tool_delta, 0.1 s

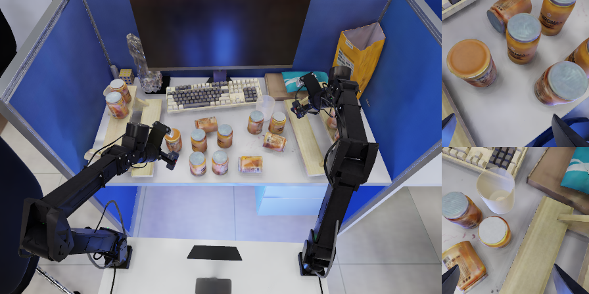R 307 737 691, -34 78 53, 85 1 53, 87. L -184 786 520, 38 72 58, 84 -1 -55, 87. Camera 925, 1 83 56, 100 -1 0

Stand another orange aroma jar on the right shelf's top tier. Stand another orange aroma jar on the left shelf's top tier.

R481477549503502497501 L493556522497501503501
